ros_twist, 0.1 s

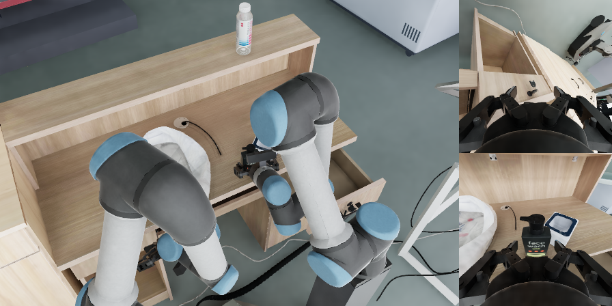R 440 -201 71, 81 -20 -55, -24 -97 0, 85. L 337 265 -27, 38 70 -60, -60 68 42, 85. Camera -332 300 1202, 57 -31 -76, -47 -88 0

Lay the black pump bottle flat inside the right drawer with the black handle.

right_twist: {linear: {x: 0.029, y: -0.005, z: -0.024}, angular: {x: 0.00, y: 0.00, z: 0.00}}
right_gripper: {position: 0.045}
left_twist: {linear: {x: 0.000, y: 0.000, z: 0.000}, angular: {x: 0.00, y: 0.00, z: 0.00}}
left_gripper: {position: 0.085}
